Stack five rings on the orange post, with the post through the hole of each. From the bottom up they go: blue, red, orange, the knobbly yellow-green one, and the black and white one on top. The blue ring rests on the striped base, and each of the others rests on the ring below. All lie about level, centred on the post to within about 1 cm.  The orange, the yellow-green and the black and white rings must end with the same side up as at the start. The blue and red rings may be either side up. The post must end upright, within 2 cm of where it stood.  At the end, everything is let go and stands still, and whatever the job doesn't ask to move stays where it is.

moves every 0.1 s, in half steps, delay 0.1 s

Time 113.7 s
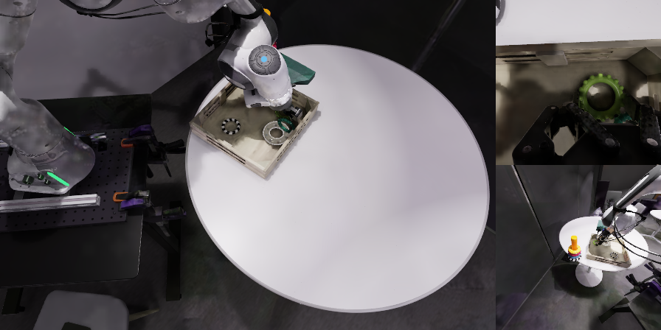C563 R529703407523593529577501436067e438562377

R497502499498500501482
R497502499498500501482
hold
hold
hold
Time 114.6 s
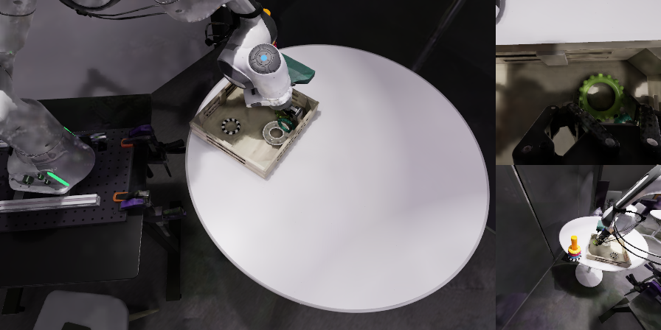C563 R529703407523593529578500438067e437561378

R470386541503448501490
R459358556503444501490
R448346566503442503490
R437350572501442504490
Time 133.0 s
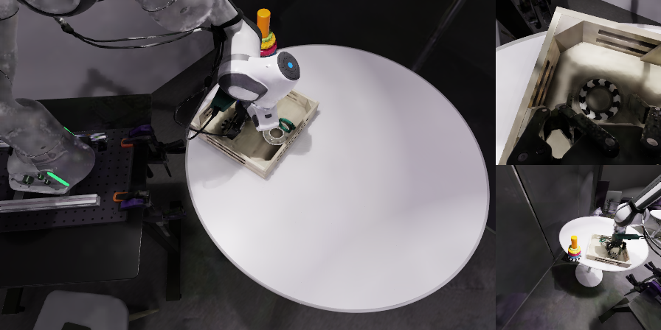C563 R484703394457589515535501594082e436554366

hold
hold
hold
hold
R502500499500500500460
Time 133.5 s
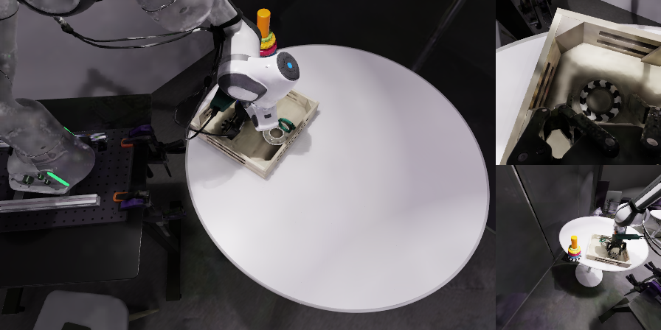C563 R484703394457589515535501594082e436554366

R502500499500500500460
R502500499500500500462
R502500499500500500472
R502500499500500500482
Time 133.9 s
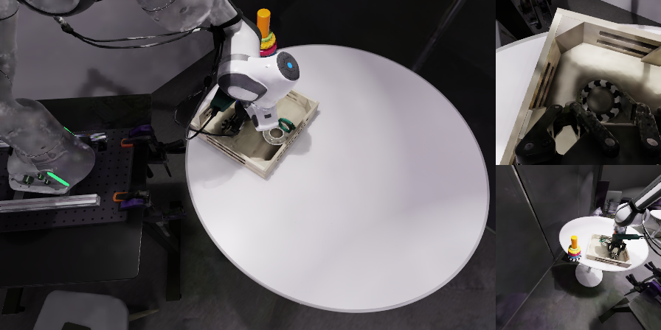C563 R484703394457589515535501594059e435554366

R500502500500500500483
R500502500500500500483
R500502500500500500483
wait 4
R504482509
R504462518
R511428541
R517398562
R524380583
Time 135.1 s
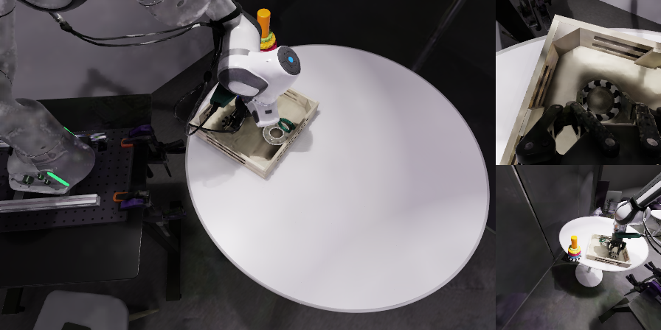C563 R485699396457589515534501594059e434552367

R528374596
R530378602502506499490
R532386603501514502490
R537394604501518502490
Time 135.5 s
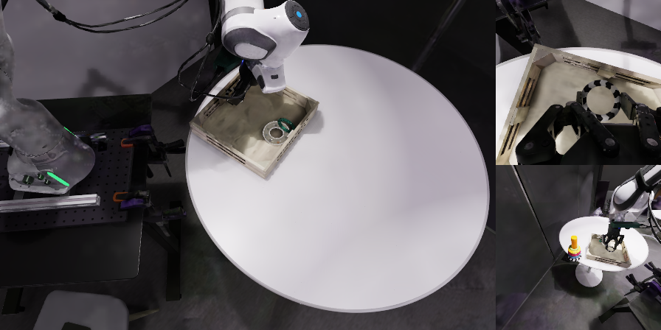C563 R488681410458589515535500594059e427546369

R540400607501520502490
R544406612501522502490
R547410615501522502490
R544424607499520503490
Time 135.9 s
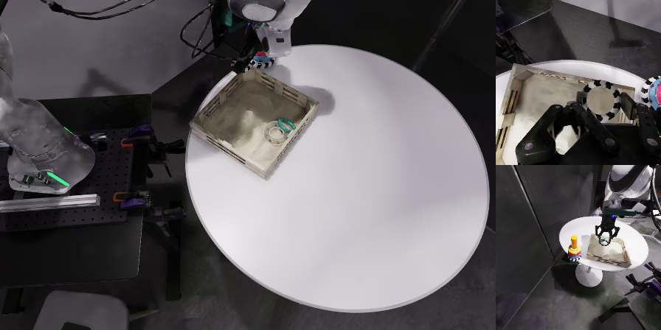C563 R493665426460590520544500590059e424544372

R543438597500518504490
R542452591500516504490
R536476563501512504490
R539484564501512504490
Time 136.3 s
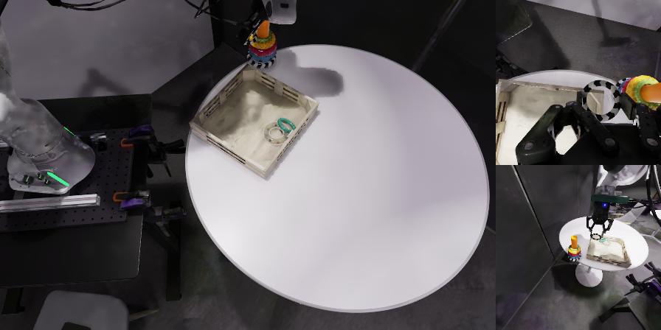C563 R497654440463590522551500586059e424545375

R541486570501512504490
R546480583502514506490
R538486567501510504490
R539492571501510504490
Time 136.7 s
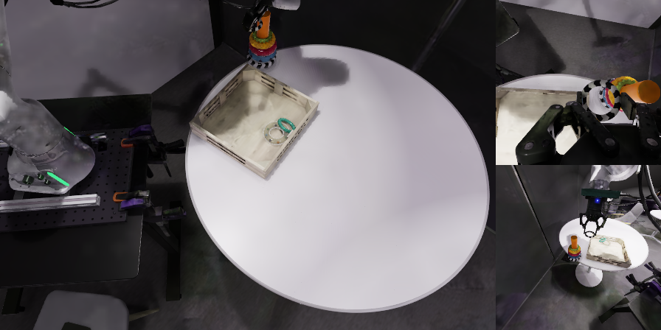C563 R501650449464590525556500583059e426548378

R540500568500512504490
R540504568500512504490
R539506564500510504490
R531508548501508504490
